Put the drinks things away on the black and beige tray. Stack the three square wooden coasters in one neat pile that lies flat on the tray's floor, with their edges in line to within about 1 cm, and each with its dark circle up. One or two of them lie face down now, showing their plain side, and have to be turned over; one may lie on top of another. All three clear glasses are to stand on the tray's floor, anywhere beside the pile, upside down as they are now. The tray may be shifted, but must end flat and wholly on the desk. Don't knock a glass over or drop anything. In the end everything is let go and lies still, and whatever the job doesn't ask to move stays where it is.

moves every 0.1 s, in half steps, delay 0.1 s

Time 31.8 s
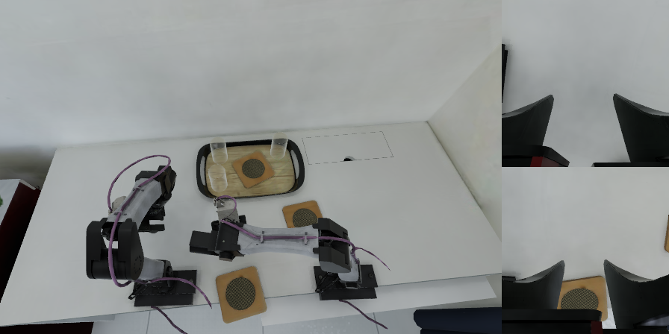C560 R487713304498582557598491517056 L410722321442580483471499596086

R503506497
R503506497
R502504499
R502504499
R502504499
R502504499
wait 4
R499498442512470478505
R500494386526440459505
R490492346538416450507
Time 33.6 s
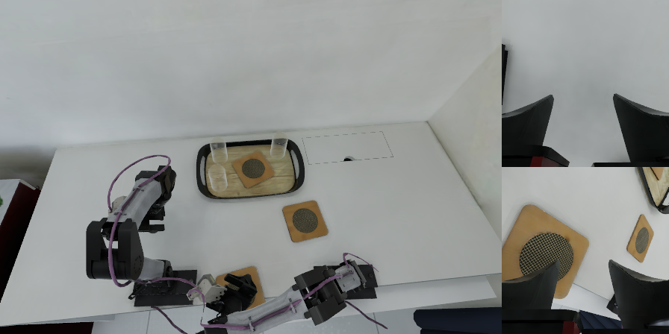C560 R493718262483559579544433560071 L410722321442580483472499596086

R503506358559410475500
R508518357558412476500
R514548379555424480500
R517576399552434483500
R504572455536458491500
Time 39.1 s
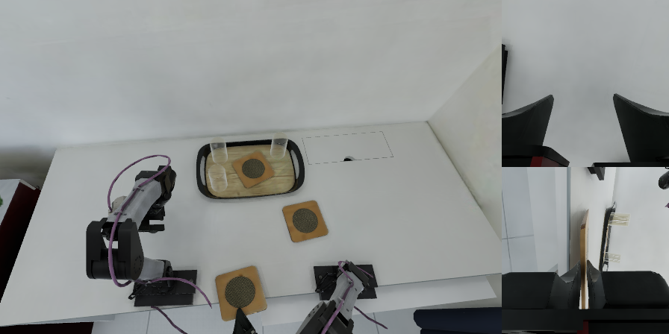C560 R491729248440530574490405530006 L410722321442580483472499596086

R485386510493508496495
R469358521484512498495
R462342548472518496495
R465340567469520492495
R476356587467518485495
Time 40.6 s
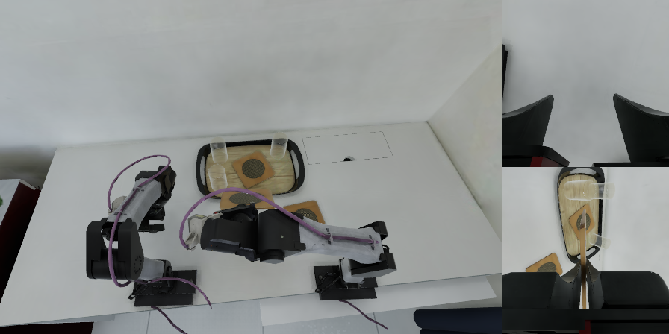C560 R493654316455565561498431573006 L410722321442580483472499596086

R490556636503448497495
R490600622510446492495
R494620612515448492495
R514632595521450491495
R525628583526454495495
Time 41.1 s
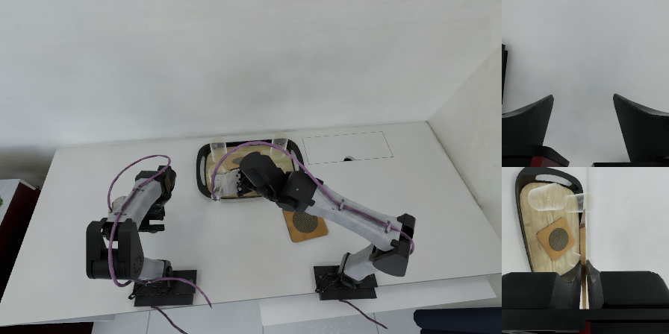C560 R498670349441555560492423563006 L410722321442580483472499596086

R539634562529456493495
R547642548531460492495
R543654518525464490495
R538662496519468491495
R504638499509472490495
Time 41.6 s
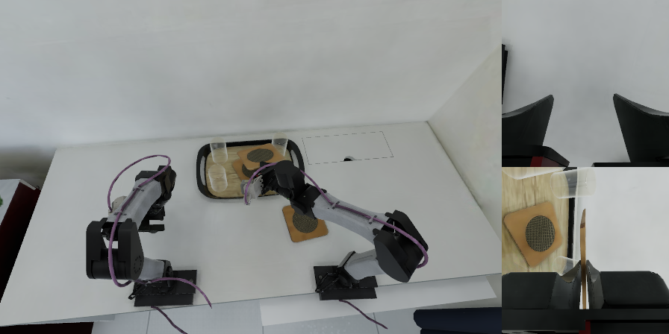C560 R512697362433538564487409540006 L410722321442580483472499596086

R477620515497478489495
R462586525494482492495
R459558528495484496495
R463524521498486501495
R465500515501488504495
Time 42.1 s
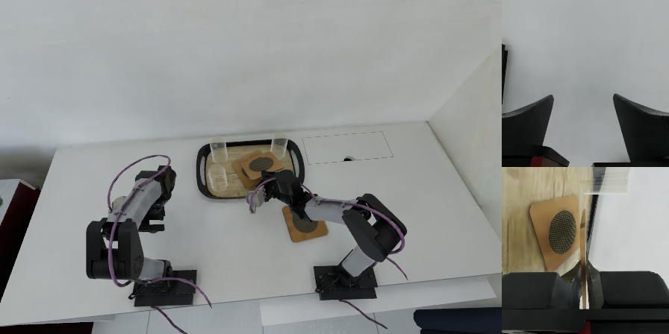C560 R512716366434545559478412542006 L410722321442580483472499596086

R466486511504488507495
R466488509502488507495
R469492508502490507495
R471494509501490504495
R476496504501492504495
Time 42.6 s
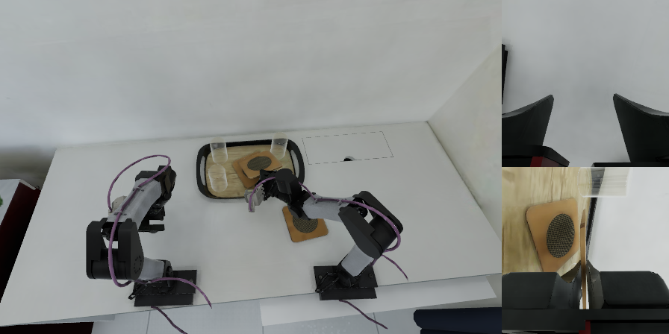C560 R510714367431543559479411540006 L410722321442580483472499596086

R485498500499494502495
R492500500
R496500501
hold
hold
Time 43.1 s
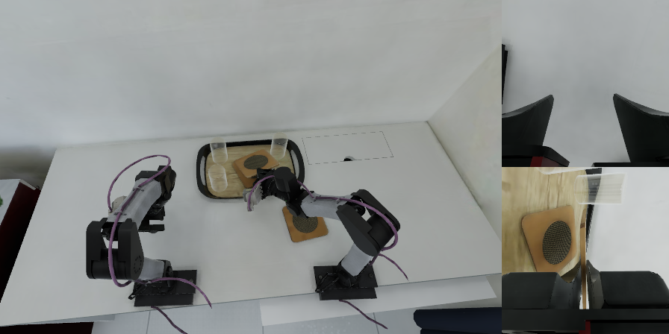C560 R508713367429542557479411540006 L410722322442580483472499596086

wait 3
R495520509
R486536519
R486544521
R491538518
R494518513
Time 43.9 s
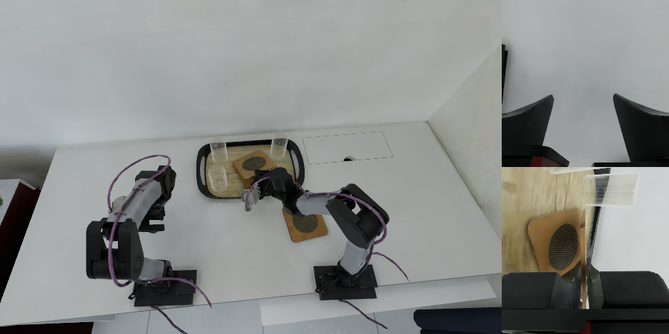C560 R506721370430544556478412541006 L410722322442580483472499596086

R497506510
R500500506
R501502504
R503502505
R503500503
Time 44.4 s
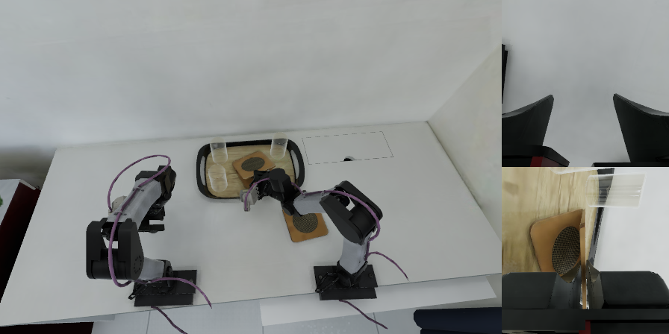C560 R505722370429543556478411540006 L410722322442580484471499596086

R503504503493502496514
R503508503484502491508
R503514503469502485524
R503510505461502483517
R499498502460502487518 L501488502498502499500
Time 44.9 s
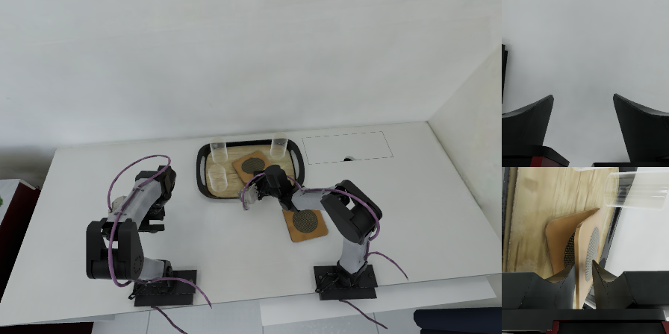C560 R506728370437562547467424556032 L410722322442580484471499596086

R498494499459504489508 L505478505499504498500
R505498483471502494500 L541450534499532487500
R513502468484502500500 L575428558496558476500
R523508452489502501500 L621426574494590467500
R530502442491502502500 L646436571490608462500
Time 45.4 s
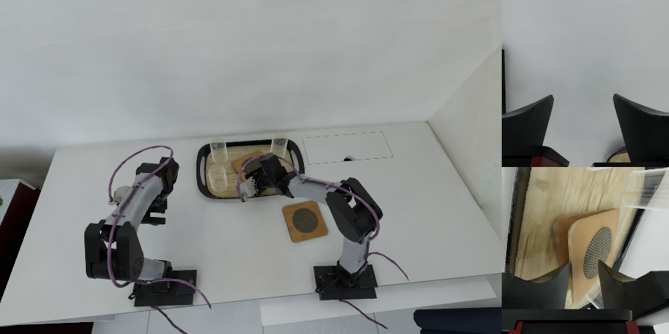C560 R507727368442573536462437567039 L419711331445584499493497600086

R518482426490504499500 L665452555483622464500
R504464416486504496500 L673462549482628468500
R487470374480506488500 L678478548484628475500
R477480340476508483500 L678490546485626479500
R486486324479512478500 L679500543490620485500
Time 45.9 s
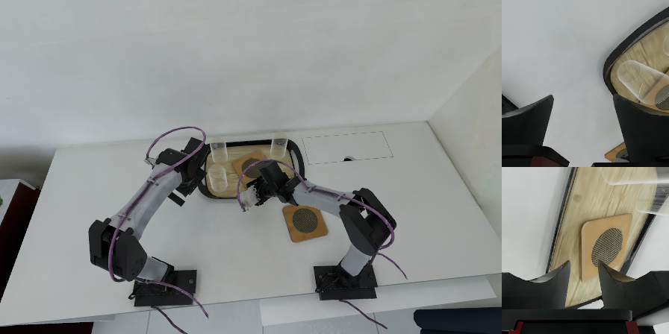C560 R506723349447581526457448573039 L455701345475592531565493576086

R500488326482518476500 L680506539492616490500
R521486334491522473500 L681512529496612493500
R535488335498524470500 L682516525500608494500
R546484340510524472505 L683524515504604495500
R552480346519524474505 L684530509505602495500
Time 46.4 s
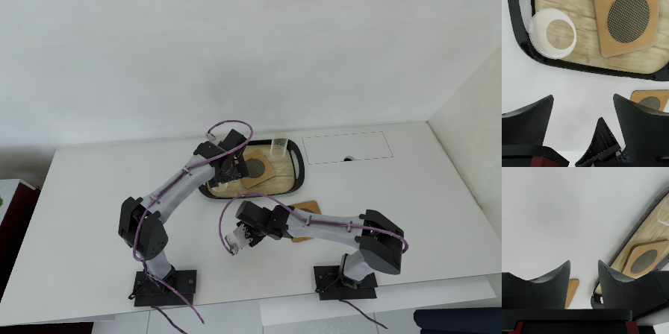C560 R507721309469593518446467577041 L492701354507591541597485517086

R558478354536522481510 L683538496509598496500
R559476361549520488507 L683542490512596495500
R548478368561514506512 L680548477513594497500
R538486378565508522509 L680552470516592496500
R526500383566498539514 L679558460518590496500
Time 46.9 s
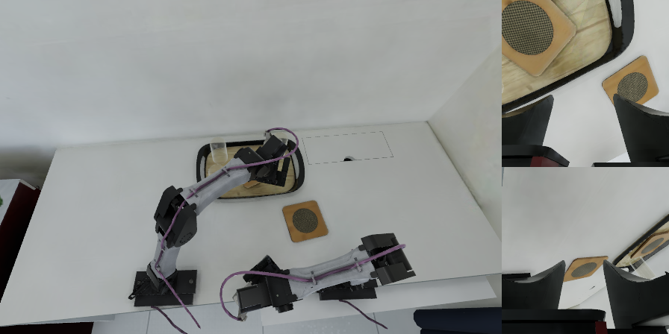C560 R518720274481589542436457564059 L529708354536584540589481459086

R519508383562490552509 L676564448519590497500
R518518381552478566511 L671570437522588496500
R517526378542470576507 L666574429522586494500
R523540378528460580500 L659578417524584494500
R529552377517452581500 L655582410527584493500
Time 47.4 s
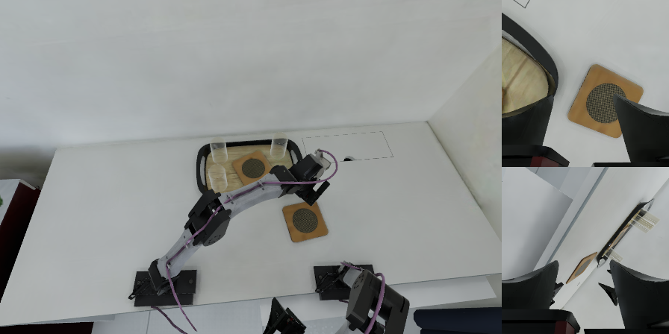C560 R526728245446561559443423528074 L564719345559575530556489418086

R530550396507454574500 L628580412522572494500
R529544415497458565500 L603576418520562495500
R512522447491472549500 L558568445511542499500
R502506469491482535500 L532558467504526499500
R494492486493490525500 L513540483500516500500
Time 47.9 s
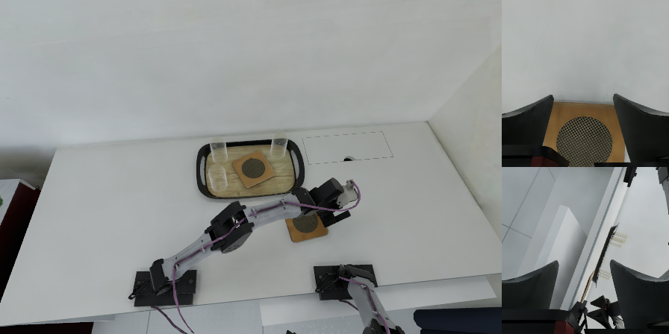C560 R533739230418538543464408513074 L581731332570569518526499404086

R494492492495492517500 L506534485498512501500
R497494497498492514500 L501538482496510505500
R499494498501492511500 L501538482496510505500
R500494500502492509500 L500538484495510505500
R500494500502494509500 L500538484495508505500
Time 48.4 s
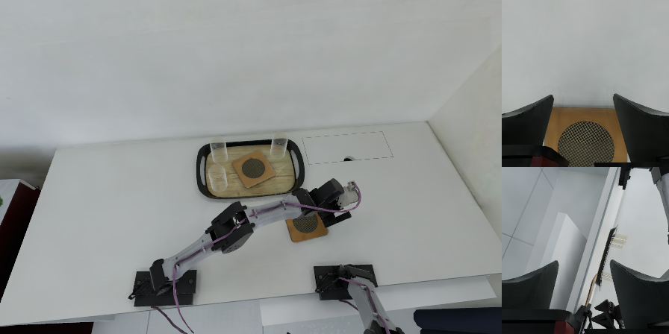C560 R532739228416536541468407516074 L582731333571568518525500403086

R501494504502494507500 L500534484495508505500
R500496508505496505500 L501524488497506503500
R501498511 L500512492
R502500507 L502502494
R503502505 L501498496
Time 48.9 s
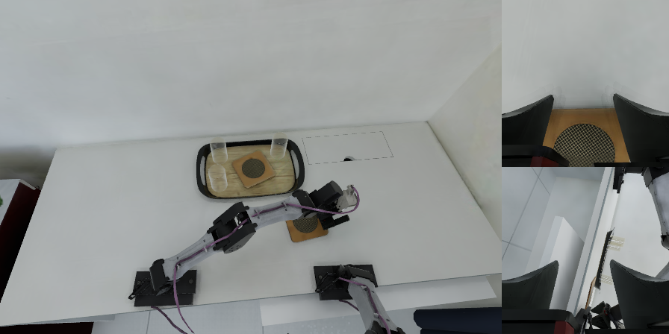C560 R532738228414532539471405515074 L582735331570570514521498402086

R503502505
R501500504
hold
hold
hold
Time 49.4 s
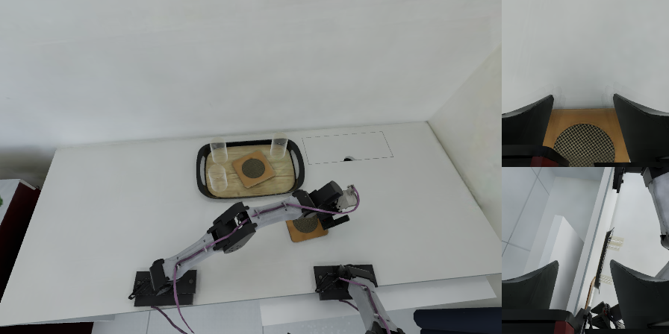C560 R532738229414532539471405514074 L582735331571570514521498402086

R477494531 L499512502
R454488562501502498500 L501522502
R444480576 L496532501
R441470573509500498500 L492540498
R455474552516496496500 L487544494496500505500
R470478542522496494500 L486542496
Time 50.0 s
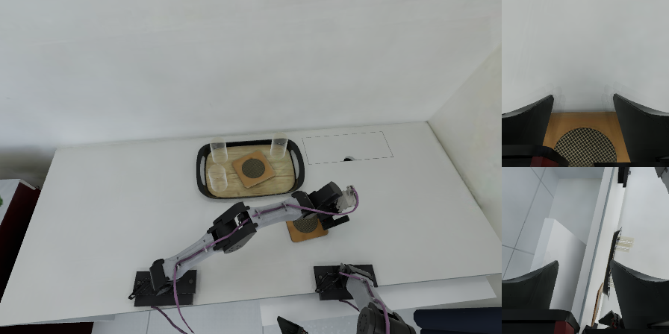C560 R524740241414534538473406521074 L583737331572568515521498402086

R480480519518496495500 L475532493
R486480506509498496500 L466520489
R488480499 L430516489498484506500
R488482499 L401516492497468510500
R488484497495502505500 L378516490497454512500
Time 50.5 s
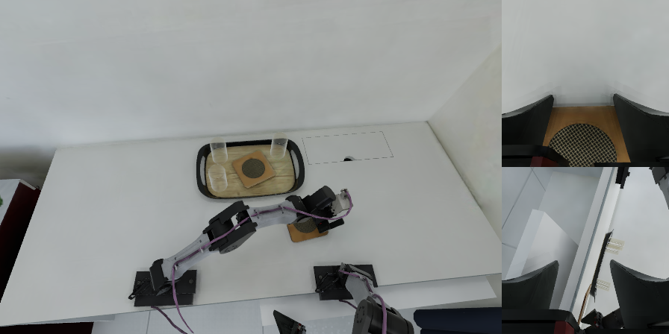C560 R523740244414533539468406510074 L576739329574566516524498403086

R490484497493502504500 L372514490495444509500
R492488498495502503500 L369514485495438509500
R496492499 L371514479495434509500
L374514468496434507500
L376512460496432505500
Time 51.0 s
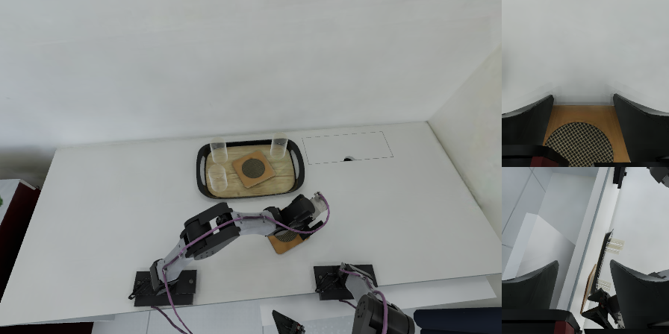C560 R522738244414533539469406513074 L554739325563567538553498415086

L382512455496434505500
L391510452499434504500
L397510445499440504500
L402510440499446502500
L408510435499452502500
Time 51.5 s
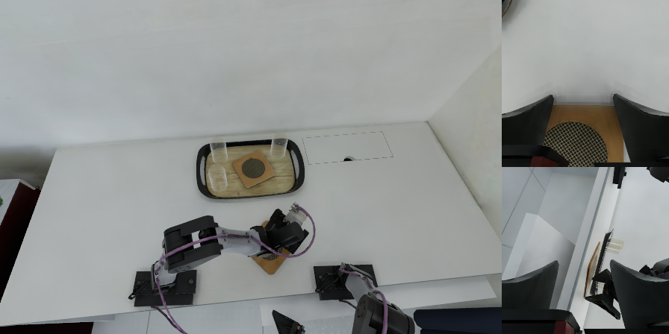C560 R522738244414533539469406513074 L536740313546569556578498438086

L411508430501458502500
L418508420502468501500
L424508413502478499500
L428508414502484501500
L432508415500488500500
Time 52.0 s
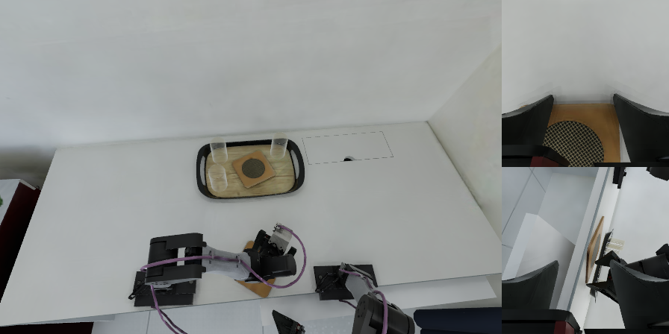C560 R522738244414533539470406513074 L524739295537568563587499450086

L442508430500490500500
L449508443500492500500
L458508457500492500500
L462508463498494499500
L472500482
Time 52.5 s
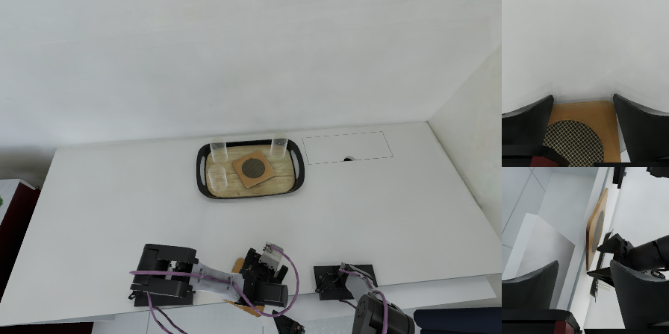C560 R522738244414533539470406513074 L517739284536567565588498453086

L480492497
L485464525499494504500
L489438549499492502500
L469406591501476498500
L455378620502464492500
